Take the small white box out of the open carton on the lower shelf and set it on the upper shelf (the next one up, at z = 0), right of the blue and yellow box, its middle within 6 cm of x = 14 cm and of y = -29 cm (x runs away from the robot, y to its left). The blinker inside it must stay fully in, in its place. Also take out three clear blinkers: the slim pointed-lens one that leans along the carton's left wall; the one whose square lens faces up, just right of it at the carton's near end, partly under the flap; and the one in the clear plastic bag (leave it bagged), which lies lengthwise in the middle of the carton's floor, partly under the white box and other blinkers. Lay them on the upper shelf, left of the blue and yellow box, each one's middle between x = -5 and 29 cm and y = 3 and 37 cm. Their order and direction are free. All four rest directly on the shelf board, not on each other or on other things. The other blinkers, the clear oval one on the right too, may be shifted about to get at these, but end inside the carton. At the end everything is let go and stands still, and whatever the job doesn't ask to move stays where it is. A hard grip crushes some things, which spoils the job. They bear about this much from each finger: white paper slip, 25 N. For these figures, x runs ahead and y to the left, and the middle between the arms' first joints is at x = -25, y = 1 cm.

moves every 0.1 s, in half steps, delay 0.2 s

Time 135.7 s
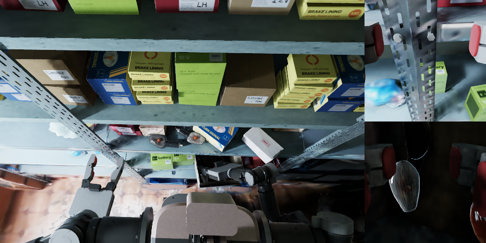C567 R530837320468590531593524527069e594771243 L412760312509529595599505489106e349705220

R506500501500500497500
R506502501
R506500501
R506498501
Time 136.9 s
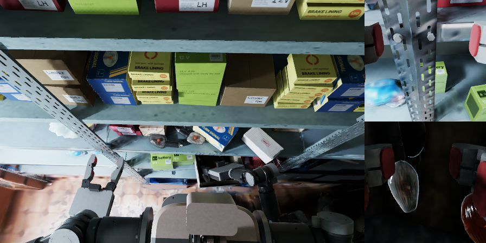C567 R533837320470590531594522527069e594771244 L412760312509529595599505489106e349705220

hold
R500500500
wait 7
R503500500
R506500498500496497500
R506500498500494497496
R507498499500496497500
R509500498499496496500
R507500499
R503500500502498499500
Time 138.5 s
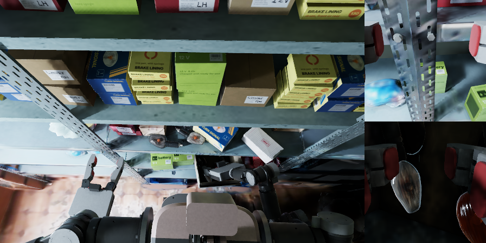C567 R535837319472591529593519530059e595771244 L412760312509529595599505489106e349705220

R501502502502498499495
R504502499500498497500
R504500499500498497507
R503498500
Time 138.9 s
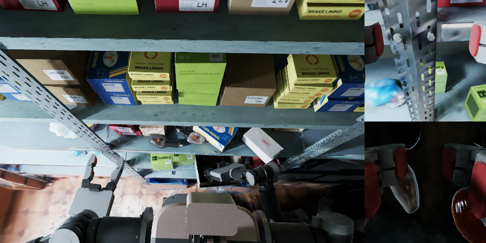C567 R535838318473592529593518531058e595771245 L412760312509529595599505489106e349705220

R504500499502498499500
hold
R503500497502496499500
R503500497502496499494
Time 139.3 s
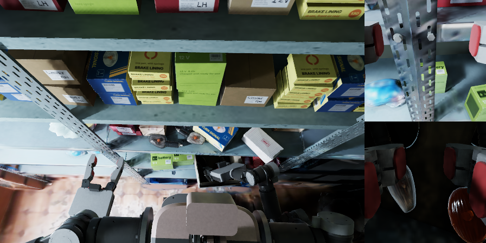C567 R536838319473592530593516533059e596771245 L412760312509529595599505489106e349705220

R504502499
R504500499502498499500
R504500499500496497500
hold
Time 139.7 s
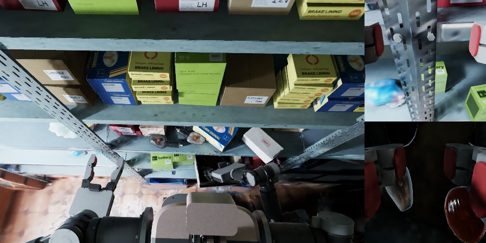C567 R537838318474592530592515535053e596771245 L412760312509529595599505489106e349705220

hold
hold
hold
hold
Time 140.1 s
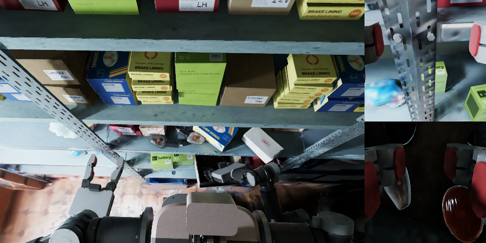C567 R538838318474592530592514536053e597771245 L412760312509529595599505489106e349705220

hold
R500500500500500500505
hold
hold
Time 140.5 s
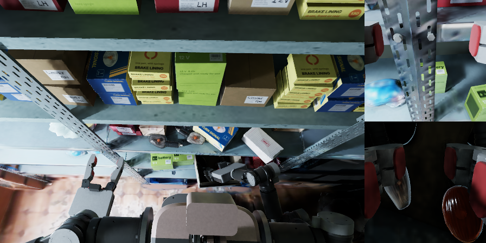C567 R538838318474592530592514536050e597771245 L412760312509529595599505489106e349705220

R500500500500500500505
R500500500500500500506
hold
hold
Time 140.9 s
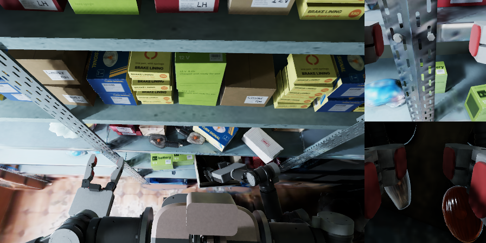C567 R538838318474592530592514536047e597771245 L412760312509529595599505489106e349705220

R500500500500500500507
hold
hold
hold
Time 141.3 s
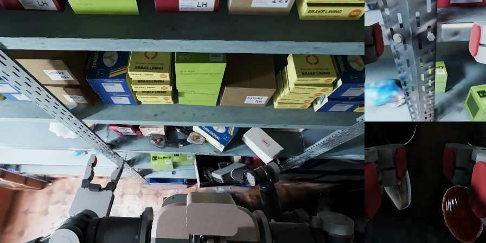C567 R538838318474592530592514536044e597771245 L412760312509529595599505489106e349705220

R500500500500500500506
hold
hold
R500500500500500500507
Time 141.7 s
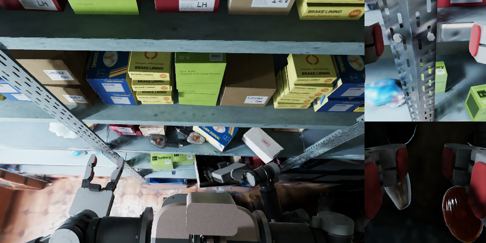C567 R538838318474592530592514536042e597771245 L412760312509529595599505489106e349705220

hold
hold
hold
R500500500500500500508
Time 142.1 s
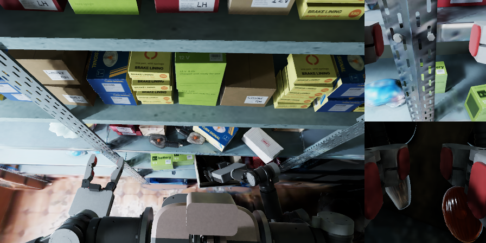C567 R538838318474592530592514536044e597771245 L412760312509529595599505489106e349705220

hold
hold
hold
R500500500500500500506
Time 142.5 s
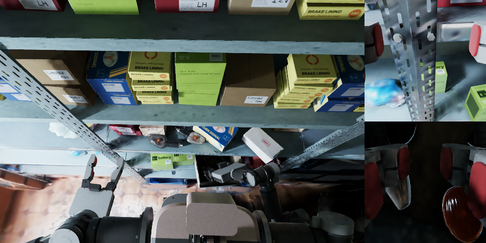C567 R538838318474592530592514536045e597771245 L412760312509529595599505489106e349705220

hold
hold
R500500500500500500507
hold
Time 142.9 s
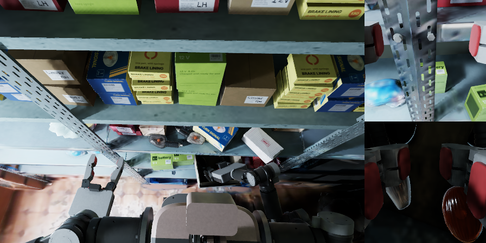C567 R538838318474592530592514536049e597771245 L412760312509529595599505489106e349705220

hold
hold
R500500500500500500507
hold
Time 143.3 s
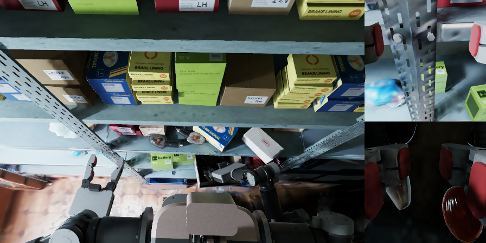C567 R538838318474592530592514536051e597771245 L412760312509529595599505489106e349705220

hold
R500500500500500500505
R500500500500500500505
hold
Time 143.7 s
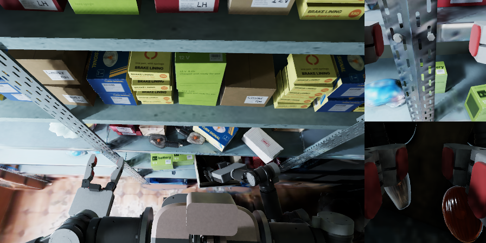C567 R538838318474592530592514536050e597771245 L412760312509529595599505489106e349705220

hold
R500500500500500500507
hold
hold
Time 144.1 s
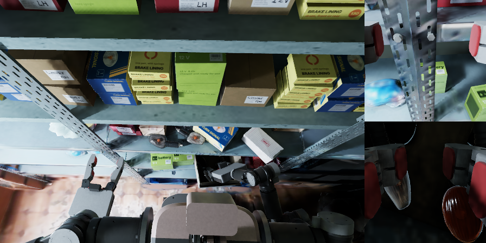C567 R538838318474592530592514536051e597771245 L412760312509529595599505489106e349705220

hold
R500500500500500500509
hold
hold
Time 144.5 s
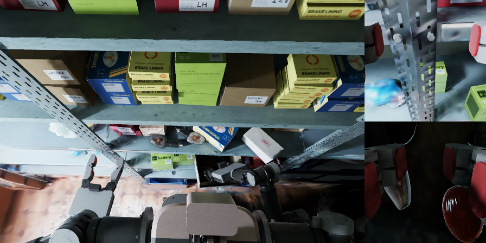C567 R538838318474592530592514536050e597771245 L412760312509529595599505489106e349705220

hold
R500500500500500500506
hold
hold
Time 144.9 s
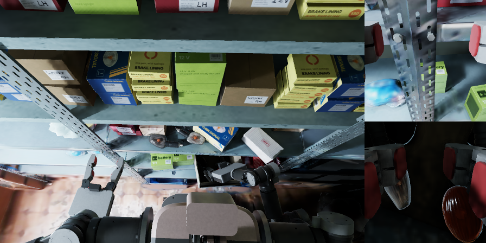C567 R538838318474592530592514536050e597771245 L412760312509529595599505489106e349705220

R500500500500500500506
hold
hold
hold
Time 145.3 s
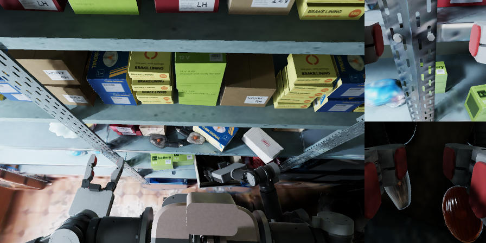C567 R538838318474592530592514536045e597771245 L412760312509529595599505489106e349705220

R500500500500500500509
hold
hold
R500500500500500500505
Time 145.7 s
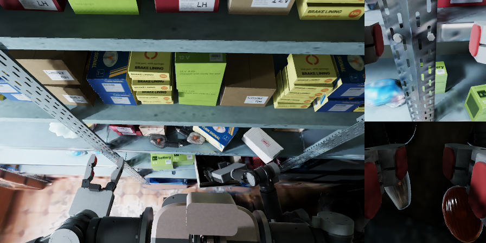C567 R538838318474592530592514536044e597771245 L412760312509529595599505489106e349705220

R500500500500500500506
hold
hold
R500500500500500500507
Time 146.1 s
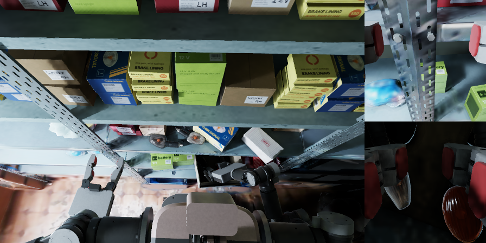C567 R538838318474592530592514536042e597771245 L412760312509529595599505489106e349705220

hold
hold
hold
R500500500500500500506
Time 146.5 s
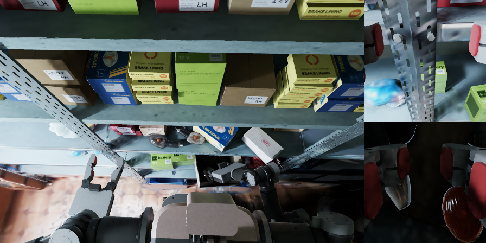C567 R538838318474592530592514536044e597771245 L412760312509529595599505489106e349705220

hold
hold
R500500500500500500505
R500500500500500500505
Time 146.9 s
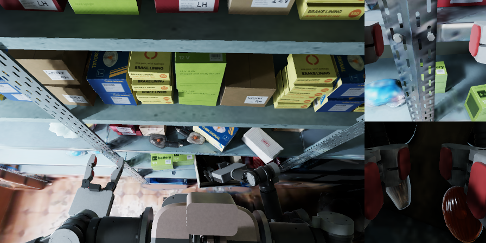C567 R538838318474592530592514536046e597771245 L412760312509529595599505489106e349705220

hold
hold
R500500500500500500505
R500500500500500500507
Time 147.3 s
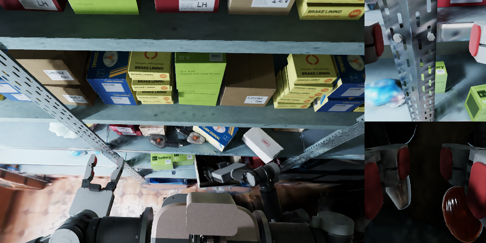C567 R538838318474592530592514536044e597771245 L412760312509529595599505489106e349705220

hold
hold
R500500500500500500505
R500500500500500500505
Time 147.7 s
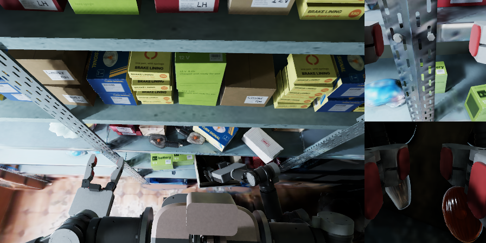C567 R538838318474592530592514536046e597771245 L412760312509529595599505489106e349705220

hold
hold
R500500500500500500507
R500500500500500500505
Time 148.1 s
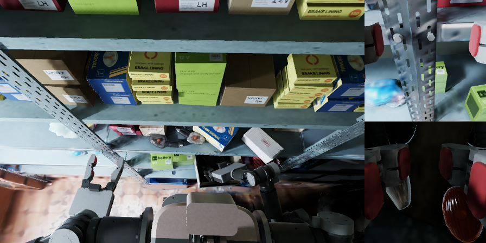C567 R538838318474592530592514536048e597771245 L412760312509529595599505489106e349705220

hold
hold
R500500500500500500509
hold
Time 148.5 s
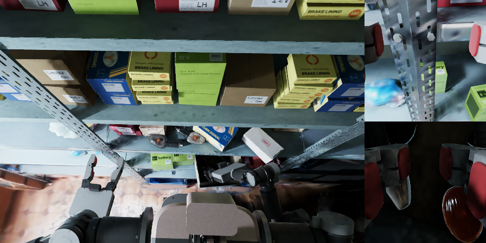C567 R538838318474592530592514536050e597771245 L412760312509529595599505489106e349705220

hold
hold
R500500500500500500507
hold
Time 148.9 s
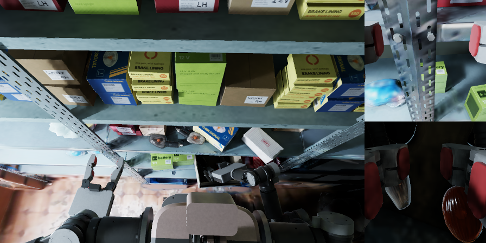C567 R538838318474592530592514536051e597771245 L412760312509529595599505489106e349705220

hold
hold
R500500500500500500506
hold
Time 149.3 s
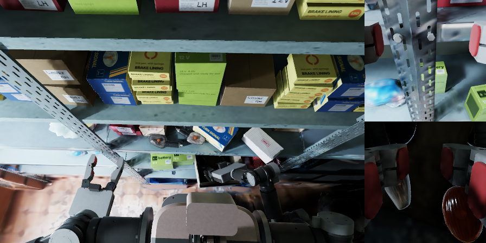C567 R538838318474592530592514536051e597771245 L412760312509529595599505489106e349705220

hold
R500500500500500500506
R500500500500500500506
hold
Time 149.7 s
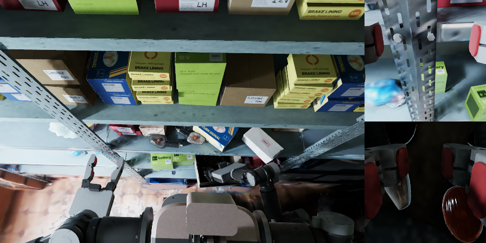C567 R538838318474592530592514536051e597771245 L412760312509529595599505489106e349705220

hold
R500500500500500500507
hold
hold
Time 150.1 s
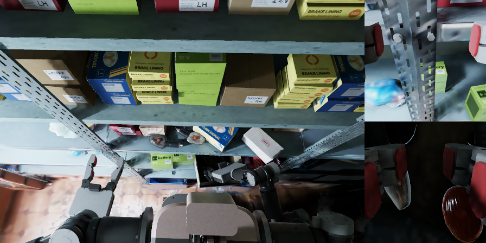C567 R538838318474592530592514536050e597771245 L412760312509529595599505489106e349705220

hold
R494494499500500503509
R487486500500502503505
R482488499498502504506
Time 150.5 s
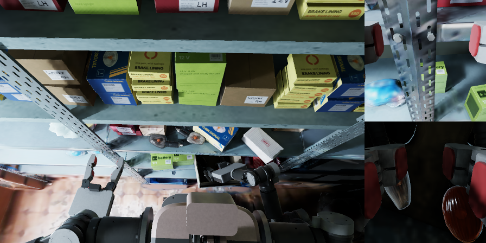C567 R537838318474592529592515536052e596771245 L412760312509529595599505489106e349705220

R477492500497502505511
R473496498497502505508
R470498498495500504508
R470498498494500505509
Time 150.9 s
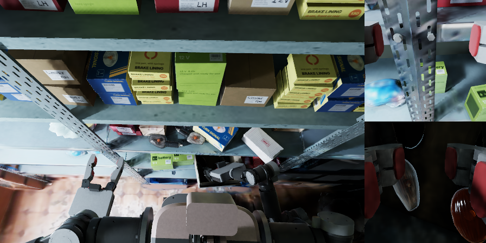C567 R534836317472592528592518535062e594770246 L412760312509529595599505489106e349705220

R470496501495502507512
R484498500
R494498499
R498500501500500500505
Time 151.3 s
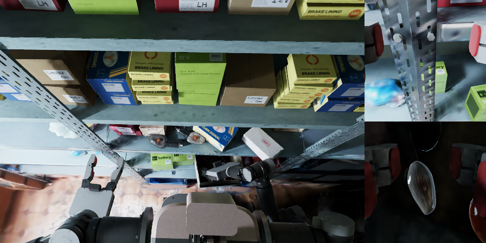C567 R528836317469592525592522534068e592769248 L412760312509529595599505489106e349705220

hold
hold
R500500500500500500508
hold
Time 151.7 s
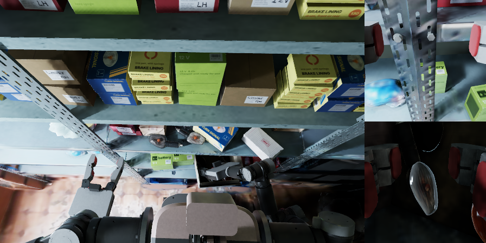C567 R528836317469592525592522534072e592769248 L412760312509529595599505489106e349705220

hold
R500500500500500500506
hold
hold
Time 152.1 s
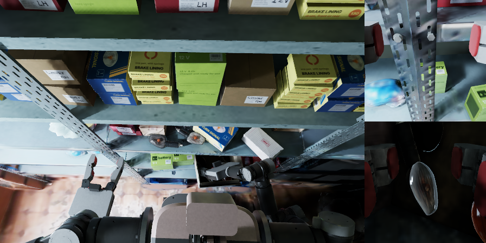C567 R528836317469592525592522534071e592769248 L412760312509529595599505489106e349705220

hold
R500500500500500500505
hold
hold
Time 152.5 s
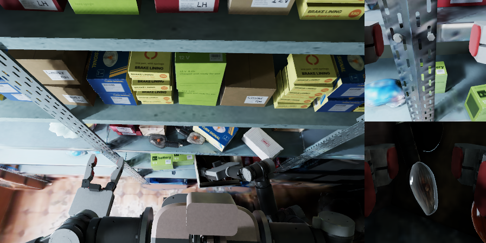C567 R528836317469592525592522534067e592769248 L412760312509529595599505489106e349705220

R500500500500500500506
hold
hold
R500500500500500500506
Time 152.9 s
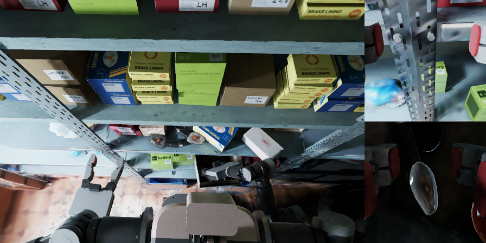C567 R528836317469592525592522534065e592769248 L412760312509529595599505489106e349705220

hold
hold
hold
R500500500500500500505
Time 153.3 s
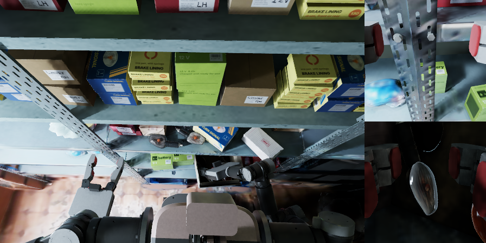C567 R528836317469592525592522534068e592769248 L412760312509529595599505489106e349705220

hold
hold
R500500500500500500507
hold
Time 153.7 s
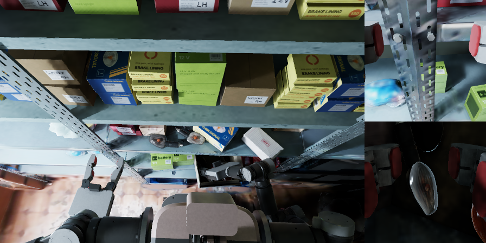C567 R528836317469592525592522534071e592769248 L412760312509529595599505489106e349705220

hold
R500500500500500500505
hold
hold
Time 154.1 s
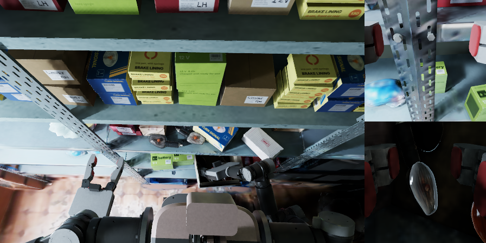C567 R528836317469592525592522534071e592769248 L412760312509529595599505489106e349705220

hold
R500500500500500500506
hold
hold
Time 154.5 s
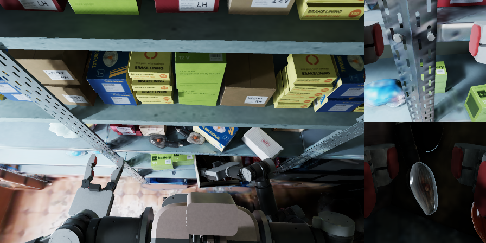C567 R528836317469592525592522534068e592769248 L412760312509529595599505489106e349705220

R500500500500500500506
hold
hold
hold
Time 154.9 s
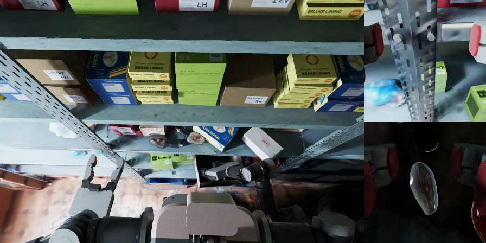C567 R528836317469592525592522534065e592769248 L412760312509529595599505489106e349705220

R500500500500500500505
hold
hold
R500500500500500500507
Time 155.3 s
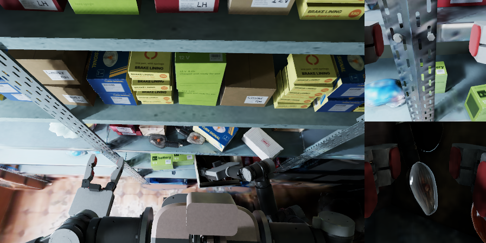C567 R528836317469592525592522534064e592769248 L412760312509529595599505489106e349705220

hold
hold
R500500500500500500506
hold
